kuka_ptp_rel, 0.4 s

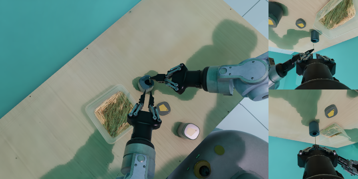R joints 5 36 -84 104 -101 -10 -27, 505 -119 136, 71 40 -58, -46 89 5, 0. L joints -33 -63 112 -99 92 20 11, 481 -64 180, 42 -73 -54, 87 50 0, 15. Camera 449 38 756, 12 -14 -98, -76 -65 0

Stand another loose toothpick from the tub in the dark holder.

R: PTP_REL {A1 0.55, A2 0.28, A3 -0.60, A4 0.19, A5 -0.12, A6 0.33, A7 -0.69}
R: GRIP(0.0)
L: GRIP(16.3)
